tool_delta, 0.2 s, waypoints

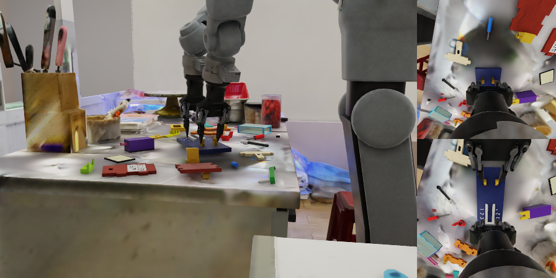R -47 202 1223, -5 99 12, -93 0 -36, 36. L 3 200 1093, -12 94 31, -93 0 -36, 47. Camera 236, 0 18 98, 100 0 0

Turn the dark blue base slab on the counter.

R500511497498499485464 L497492497495499485456
